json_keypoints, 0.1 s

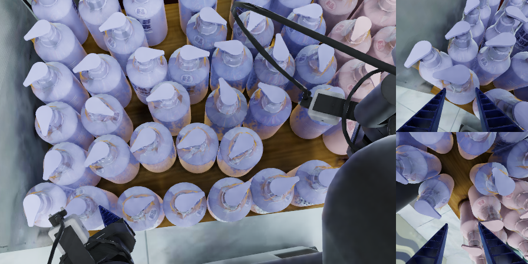R 215 -183 246, 0 1 -100, 85 -53 0, 53. L 170 288 190, 69 29 -66, 39 -92 0, 52. Camera 129 103 978, 20 -3 -98, -17 -99 0
{"right": {"points": [214.7, -183.9, 366.1, 184.1, -164.1, 246.2, 245.8, -202.3, 246.1]}, "left": {"points": [87.0, 253.4, 269.9, 183.8, 255.1, 190.4, 156.0, 321.0, 190.1]}}

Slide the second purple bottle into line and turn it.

{"right": {"points": [214.7, -183.8, 366.1, 183.8, -163.9, 246.2, 246.1, -202.6, 246.1]}, "left": {"points": [95.8, 253.8, 266.8, 193.3, 257.7, 188.1, 163.9, 323.7, 188.2]}}
